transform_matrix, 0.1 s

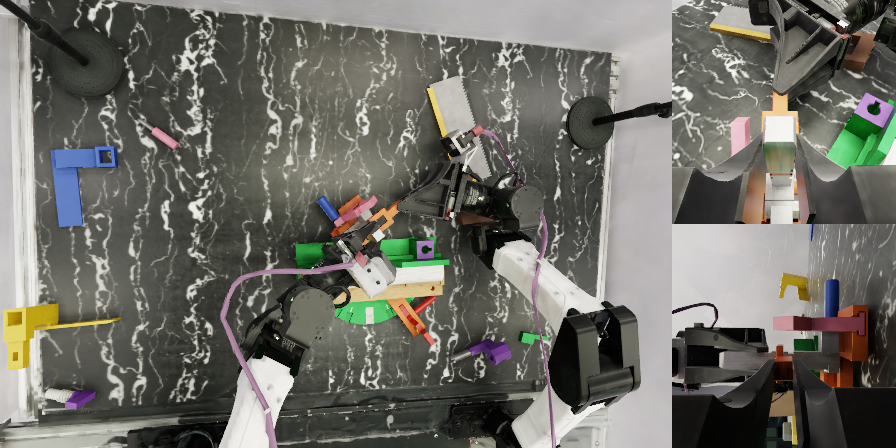R 458 -56 83, 19 98 -1, 1 -1 -100, 14. L 408 4 115, 61 -77 -16, -78 -62 0, 18. Camera 458 179 723, -6 -18 -98, 2 -98 18
right matrix: 0.981 0.010 0.192 0.458 -0.192 -0.008 0.981 -0.056 0.012 -1.000 -0.006 0.083; gripper: 0.014
left matrix: 0.101 -0.783 0.613 0.408 -0.123 -0.621 -0.774 0.004 0.987 0.003 -0.159 0.115; gripper: 0.018

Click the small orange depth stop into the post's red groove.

right matrix: 0.979 0.011 0.202 0.456 -0.202 -0.008 0.979 -0.056 0.012 -1.000 -0.006 0.083; gripper: 0.000
left matrix: 0.103 -0.783 0.613 0.408 -0.124 -0.622 -0.773 0.005 0.987 0.003 -0.161 0.115; gripper: 0.000
